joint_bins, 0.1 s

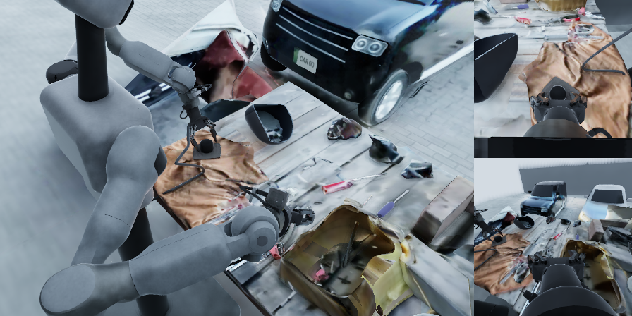R joints 41 -55 -65 123 56 -32 -50, 296 -461 239, 77 29 -57, 36 -93 1, 89. L joints 147 38 -89 -101 -47 22 37, 419 109 26, 1 -49 -87, -100 -1 -1, 89. Camera -279 -880 1029, 49 56 -66, 75 -66 0

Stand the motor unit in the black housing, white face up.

128 128 128 128 128 128 128 255 126 129 131 128 127 127 127 255
